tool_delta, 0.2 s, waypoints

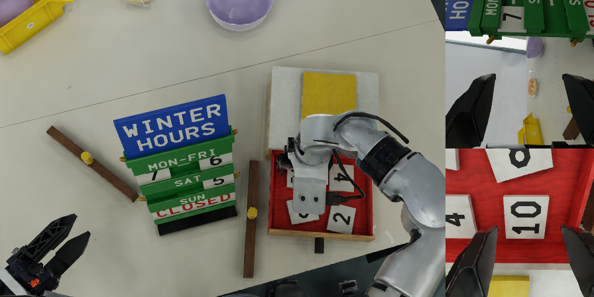R 132 874 248, 0 100 -2, -100 0 7, 54. L -203 743 126, 66 13 74, 5 98 -21, 58. Camera 939, 0 95 31, 100 0 0

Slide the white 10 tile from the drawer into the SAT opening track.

R498498519501500502501
